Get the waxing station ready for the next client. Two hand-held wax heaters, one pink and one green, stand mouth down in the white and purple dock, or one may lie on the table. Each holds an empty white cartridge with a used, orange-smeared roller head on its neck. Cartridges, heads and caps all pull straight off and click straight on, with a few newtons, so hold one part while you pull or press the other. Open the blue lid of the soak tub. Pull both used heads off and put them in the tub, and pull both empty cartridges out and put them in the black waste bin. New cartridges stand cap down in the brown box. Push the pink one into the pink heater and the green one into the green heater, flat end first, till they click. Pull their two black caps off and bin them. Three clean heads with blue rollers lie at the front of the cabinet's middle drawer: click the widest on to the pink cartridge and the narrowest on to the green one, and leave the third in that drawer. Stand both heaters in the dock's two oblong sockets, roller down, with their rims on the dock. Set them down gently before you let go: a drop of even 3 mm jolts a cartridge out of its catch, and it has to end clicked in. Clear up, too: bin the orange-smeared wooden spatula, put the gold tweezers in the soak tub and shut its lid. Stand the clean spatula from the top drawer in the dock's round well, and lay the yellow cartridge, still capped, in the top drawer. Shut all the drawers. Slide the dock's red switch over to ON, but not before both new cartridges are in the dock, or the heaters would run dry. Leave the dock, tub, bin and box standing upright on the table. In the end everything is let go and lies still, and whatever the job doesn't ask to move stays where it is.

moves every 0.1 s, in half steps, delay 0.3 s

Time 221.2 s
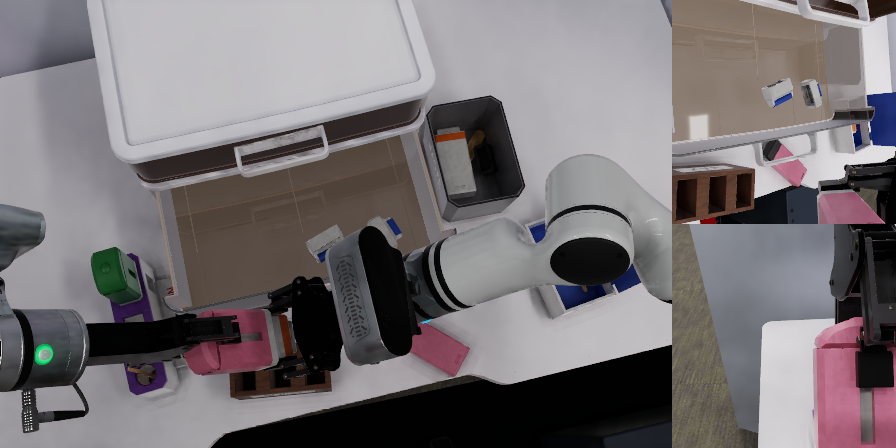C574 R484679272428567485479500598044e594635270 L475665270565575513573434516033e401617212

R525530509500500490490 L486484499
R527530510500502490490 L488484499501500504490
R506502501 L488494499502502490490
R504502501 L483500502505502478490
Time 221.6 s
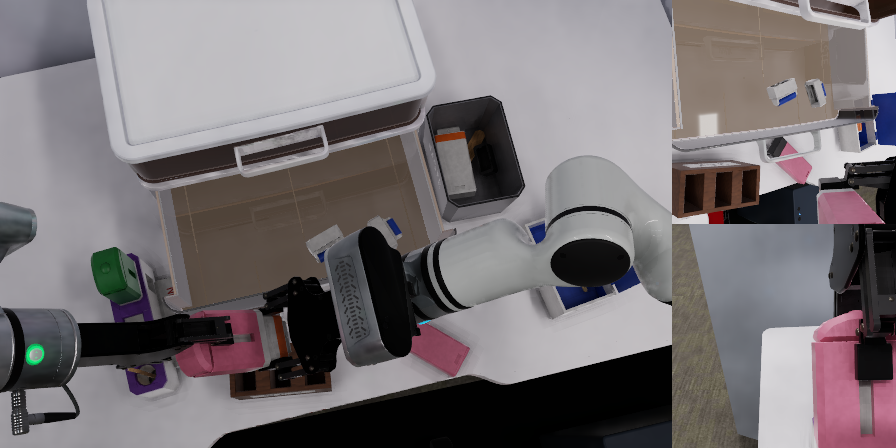C574 R485681272428568485479500598044e594635269 L473663270563577513575436516033e400615213

R512512503 L487504501499496484490
R518520502 L496504499
R520522502
R518518504
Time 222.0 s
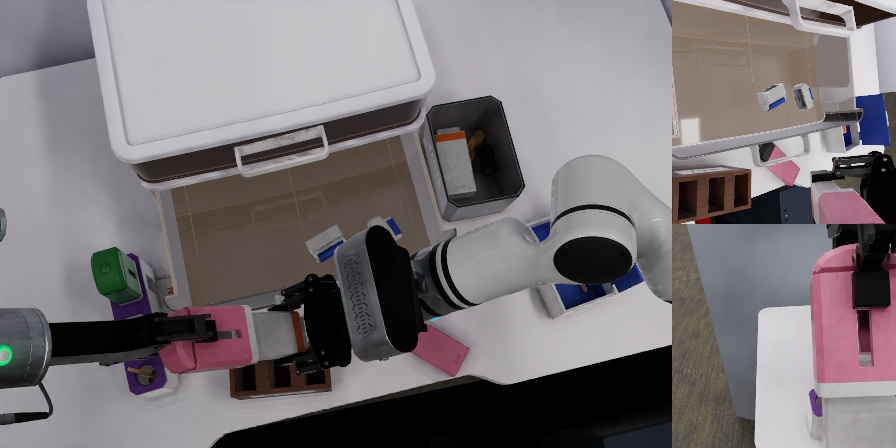C574 R488684273430570486480499598044e596635268 L471661270569571514570430514033e400616210

R518518502
R516514503
R514512503
R506508501
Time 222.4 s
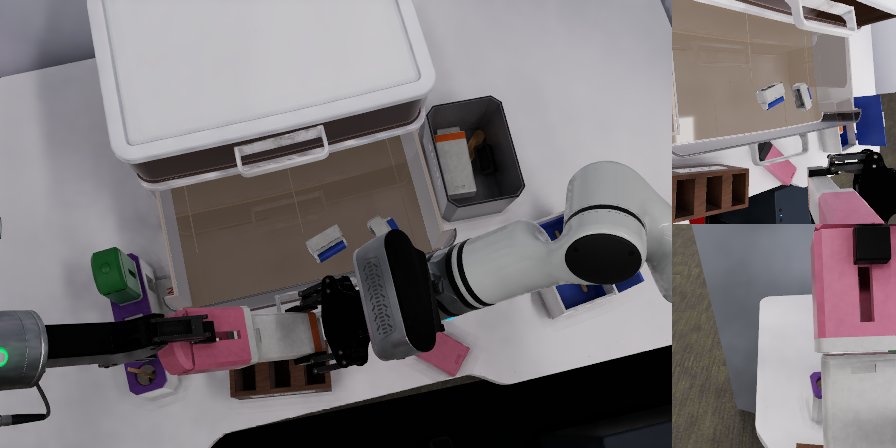C574 R492688274430570486480499598044e598636266 L471662270569571514569429514033e400617209

R506498501
R510492502
R512490503
R510490500
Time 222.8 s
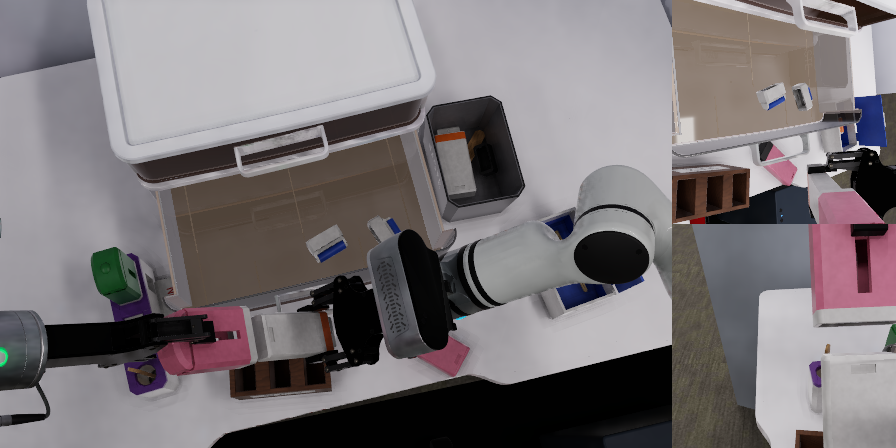C574 R495690274431571486480500598044e601637264 L471662270569571514569429514033e400617209

R510482502 L498490500
R512476503 L498482500
R514474503 L500478500
R514474501 L500478500
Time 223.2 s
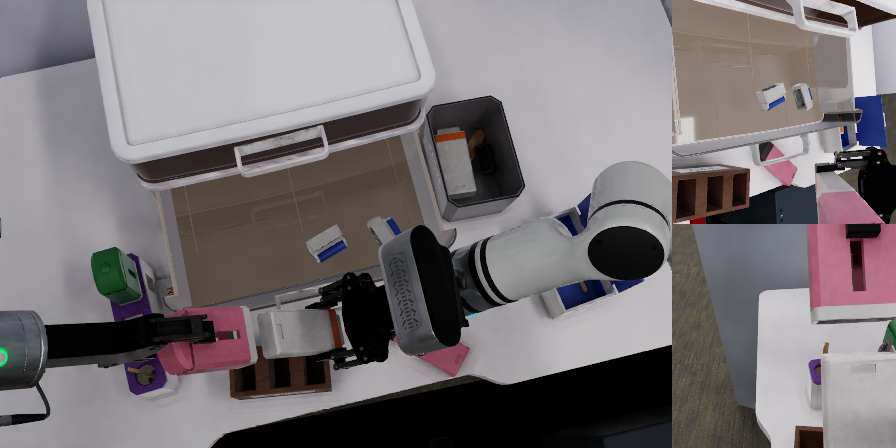C574 R497689275430570486480500598044e602635264 L471662270569571515569429515033e400617209

R508484502 L500488498
R500494500
hold
hold
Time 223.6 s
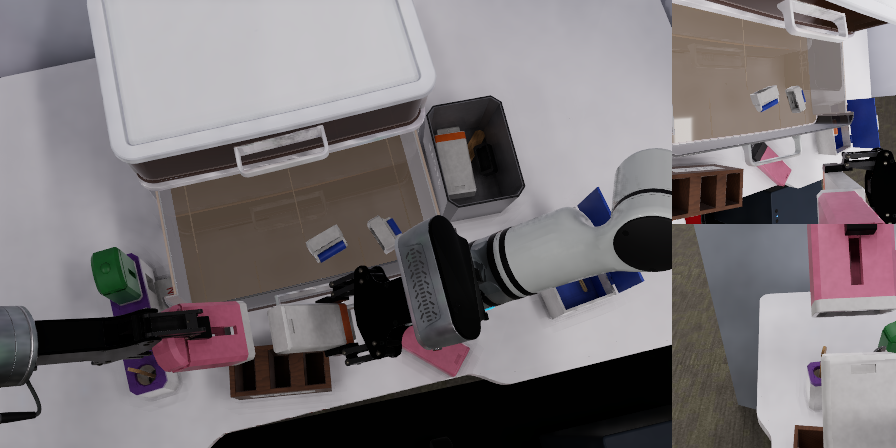C574 R500684275430570486480500598044e605633265 L470658271569570515569429515033e400615209

hold
hold
hold
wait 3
R526508522516494493490e512488503
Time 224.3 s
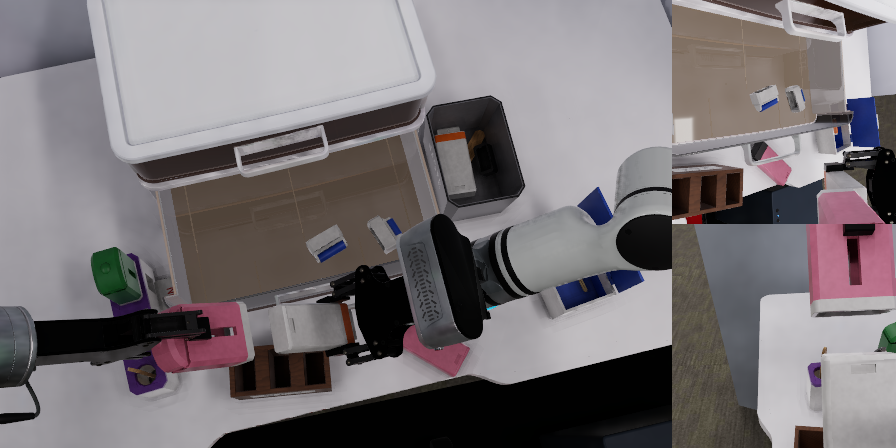C574 R500684275430570486480500598044e606632265 L470658270569571515569429515033e400615209

R589524581552482476490e535460508
R661524647588470453490e561428511
R702498683601464438490e570408507
R691464670591464438490e561408501
R631458614561478456490e542434497
R557478547525492481490e519470496
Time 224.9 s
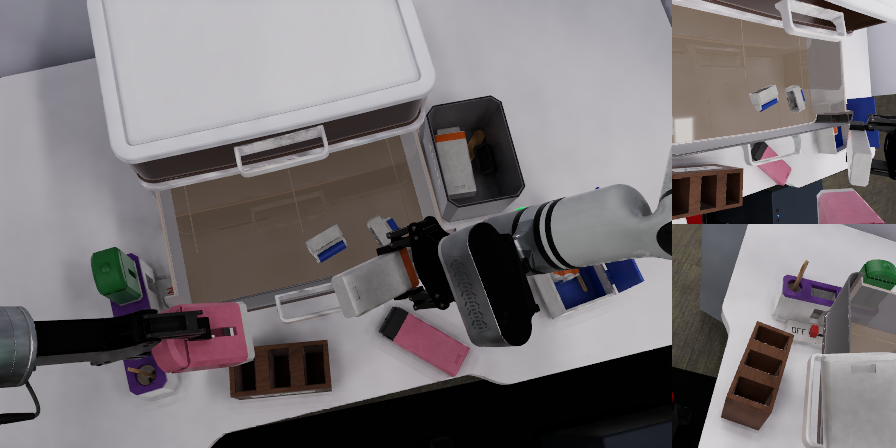C574 R522687296448585510460465585044e612624266 L470658270569571515569429515033e400615209

R515496507505498495490
hold
hold
hold
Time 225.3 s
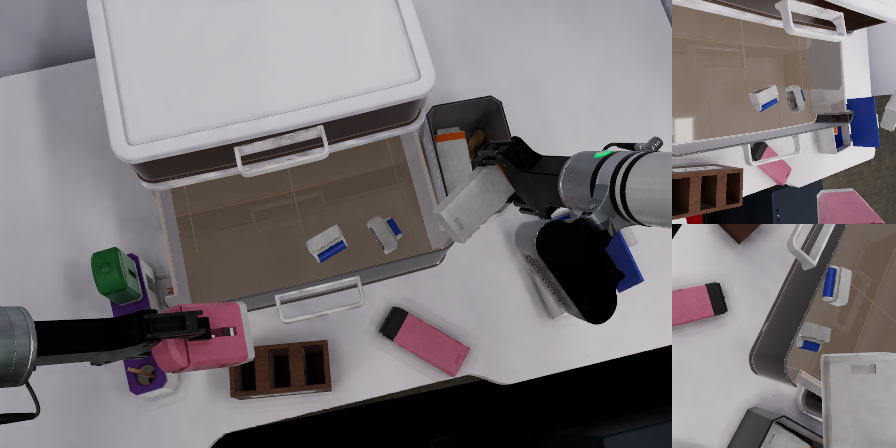C574 R543681315467587536439451562044e620613267 L470658270569571515569429515033e400615209

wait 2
R502504509502498498490e498502500
R502514529507494495490e491512502
R500526555516490491490e482526506
R501538572524484485490e472536508
R501548580527478477490e463544508
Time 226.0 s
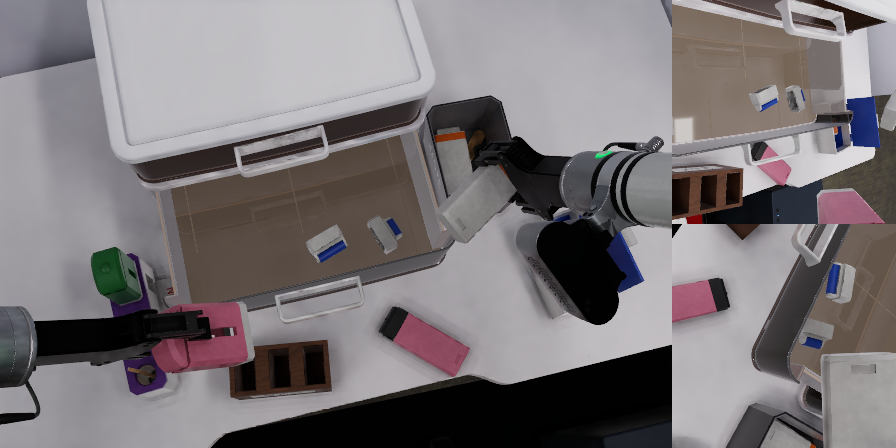C574 R544682316468587537437451560044e619614267 L470658270569571515569429515033e400615209

R501556580529472469490e457548509
R499560573530468466490e453548508
R497560563528464463490e454546504
R493554550525464460490e454542502
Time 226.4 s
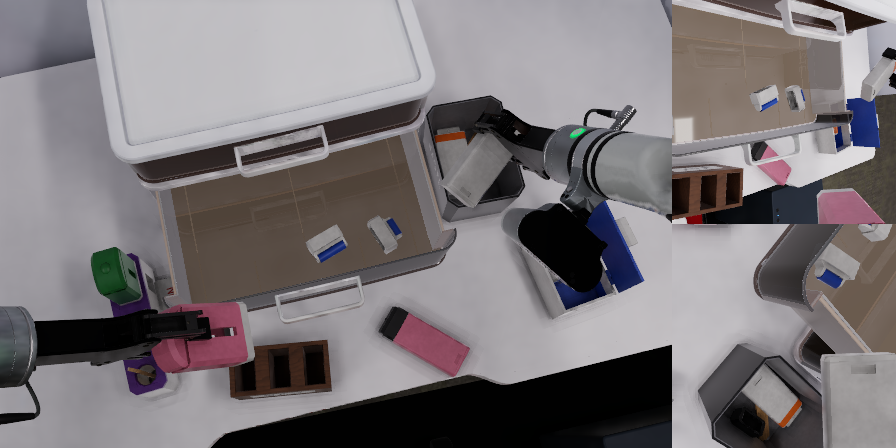C574 R546690330474585547425452545044e615619268 L470658270569571515569429515033e400615209

R488544536522468466490e457534501
R483532523516474473490e467526501
R489518514510484484490e480516500
R490504506503492495490e492506500
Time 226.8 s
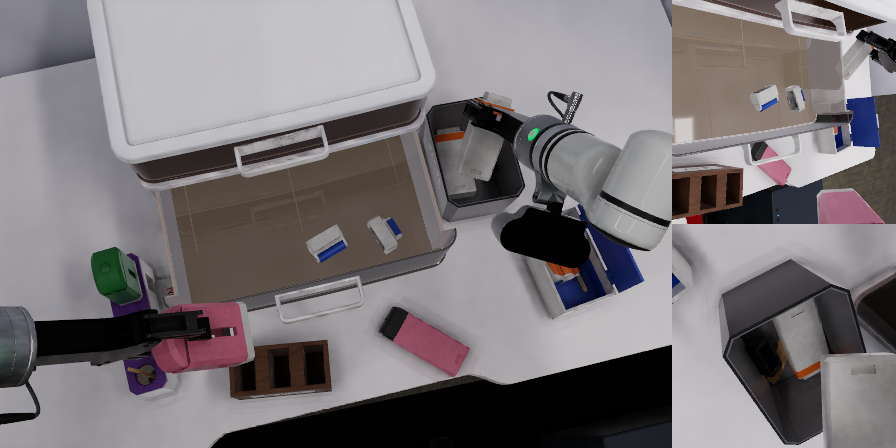C574 R548703344485579559404473511044e605629268 L470658270569571515569429515033e400615209

R495500503
hold
R496498501
R496498501
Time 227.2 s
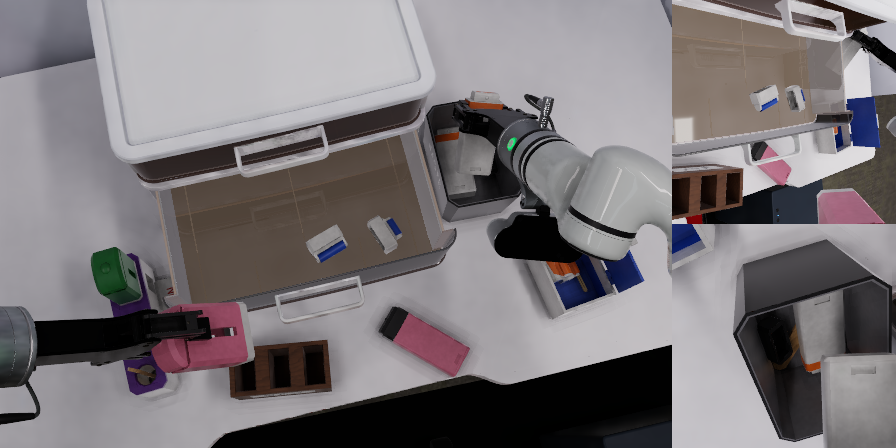C574 R546707346487577563401483500044e601632268 L470658270569571515569429515033e400615209

R496498501
R496498501
hold
hold
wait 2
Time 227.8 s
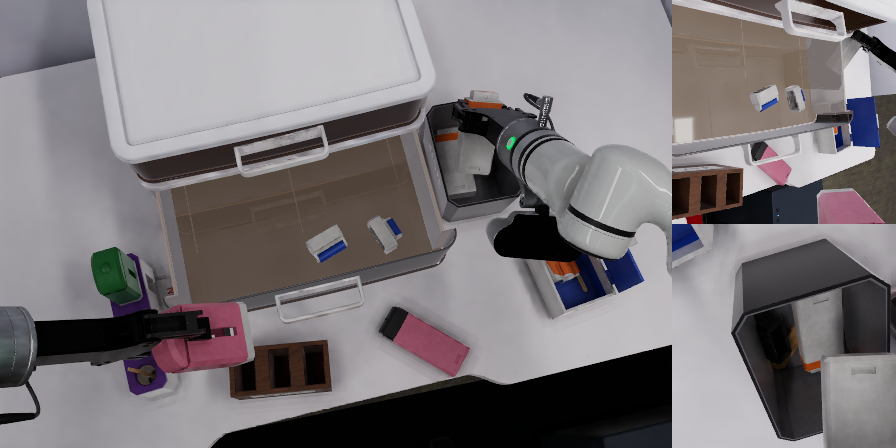C574 R546706347487577563401483500044e601632268 L470658270569571515569429515033e400615209

R500512500
R500524500
R502532498
R503534497
R503532497
R503528497
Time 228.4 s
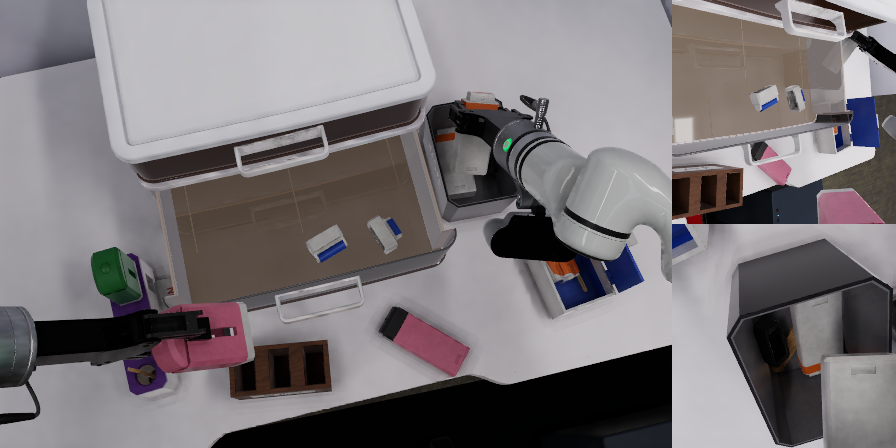C574 R545709347486577563401483499044e600633268 L470658270569571515569429515033e400615209

R503528497
R503528497
R503528497
R502526498
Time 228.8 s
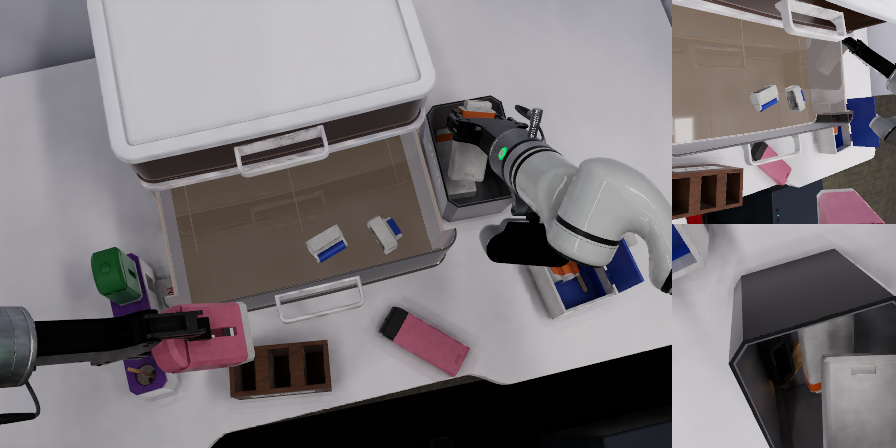C574 R545715347487577563401483500044e599636267 L470658270569571515569429515033e400615209

R503524497
R503522497
R503520497
R503518497
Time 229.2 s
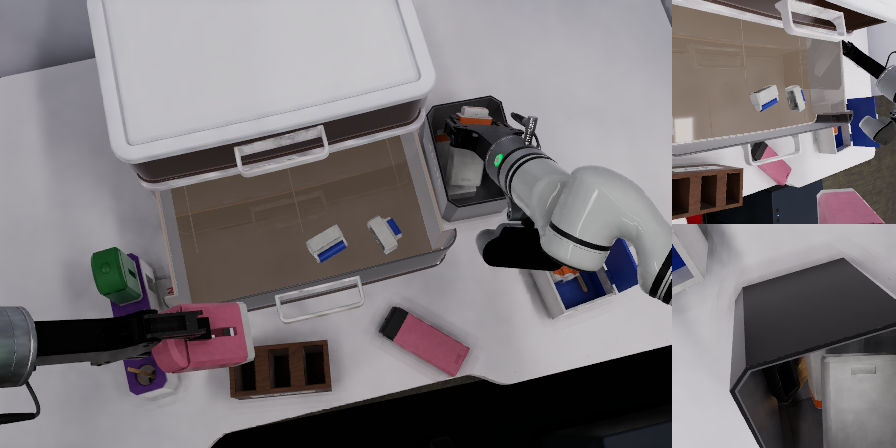C574 R546719347487577563401483500044e597637266 L470658270569571515569429515033e400615209

R502512498
R502508498500500500514
R502504498500500500512
R503502497500502500510
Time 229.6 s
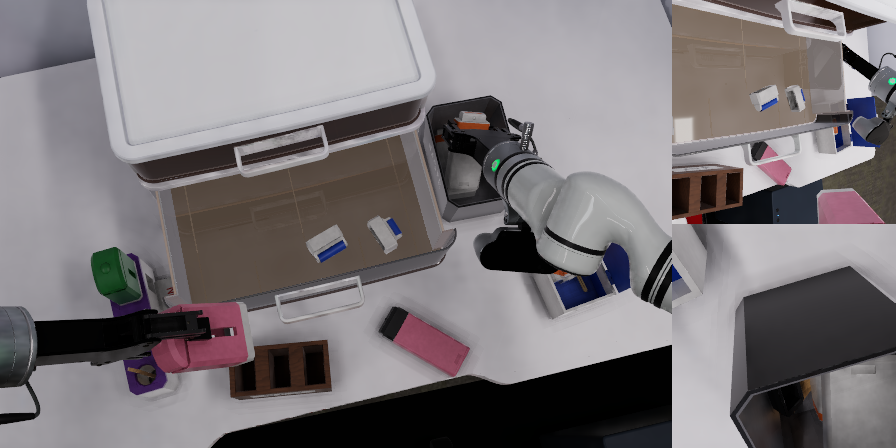C574 R546723347487577563401483500044e596639265 L470658270569571515569429515033e400615209

R505504497
R503504497
hold
hold
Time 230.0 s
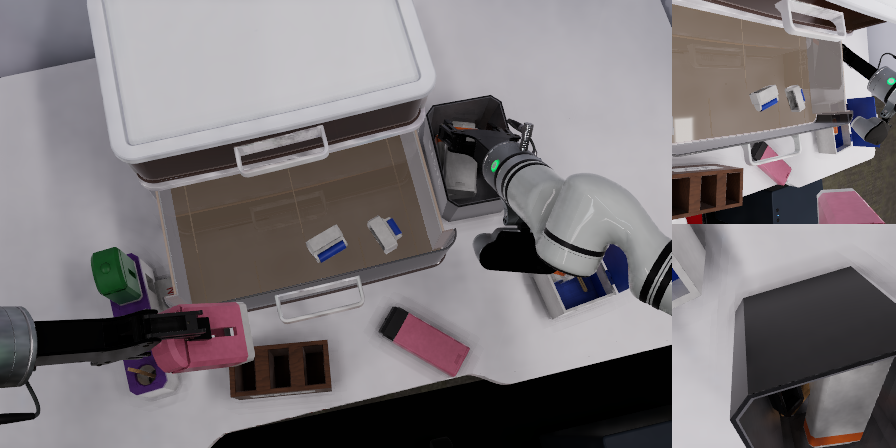C574 R545723347486576563401483500054e595639265 L470658270569571515569429515033e400615209

R502494498
R502486498
R500476502
R502470502
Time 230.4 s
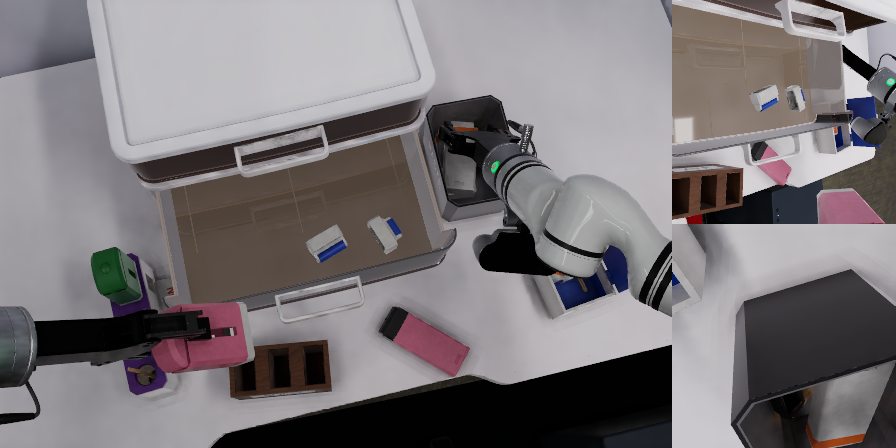C574 R546723347487577563401483500054e596639265 L470658270569571515569429515033e400615209

R500472502
R499482504
R499494504
R500496502
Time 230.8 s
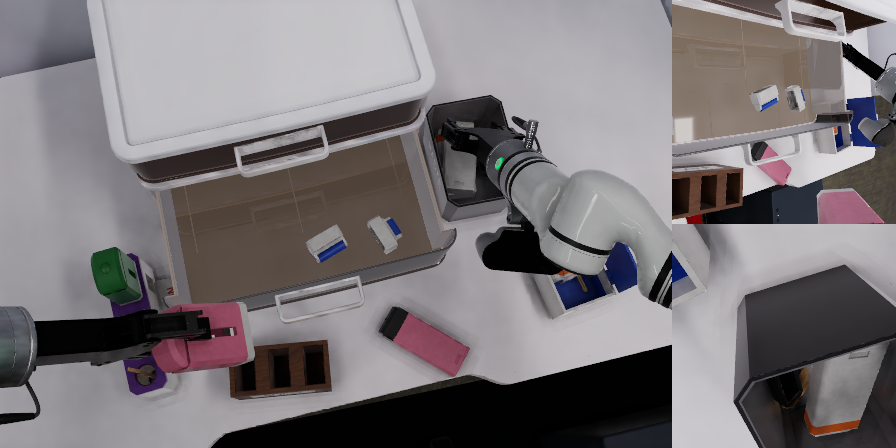C574 R546719346487577563401483501054e597638265 L470658270569571515569429515033e400615209

R498496502
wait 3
R501498494498498498500e504498501
R510500472491496496500e513494499
R519504439479492491500e526490493
R527504404470488487500e535488489
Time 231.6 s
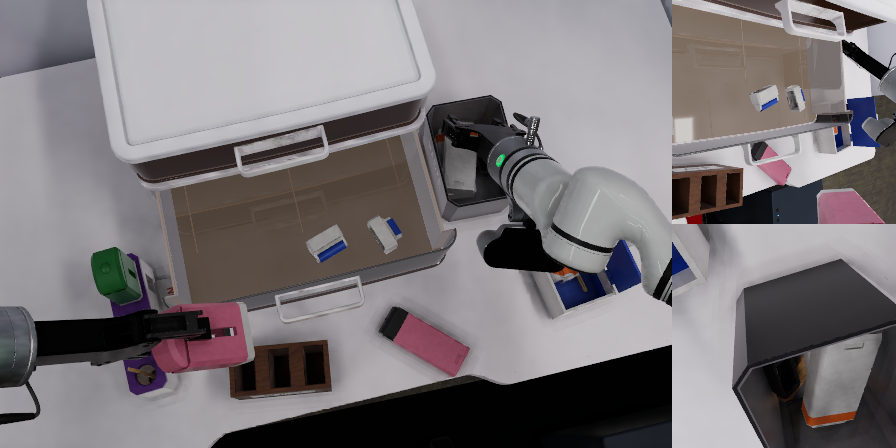C574 R546718346487577563401483500054e598637265 L470658270569571515569429515033e400615209

R527500375464480488500e542486486
R523494356462470488500e545482483
R527488348462464488500e542482485
R523482356466462489500e536484485
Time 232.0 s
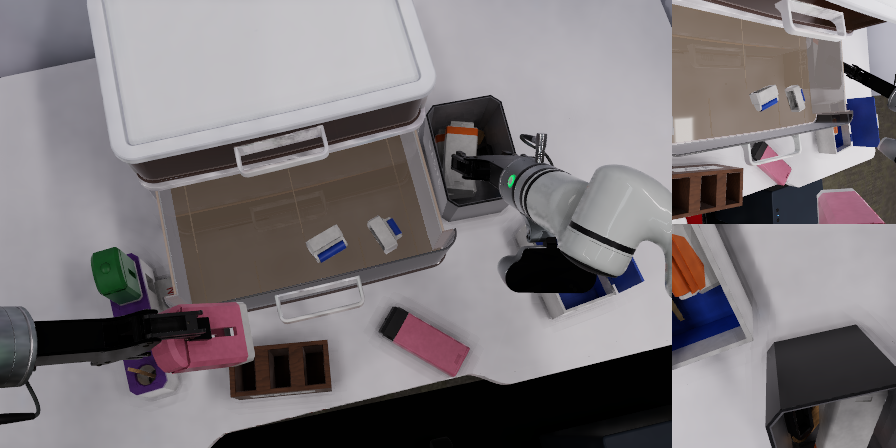C574 R549717331488587548401490493054e603635264 L470658270569571515569429515033e400615209

R523482382472468490500e527486487
R516488426483480494500e516492491
R508496471494494499500e509496496
R504500493
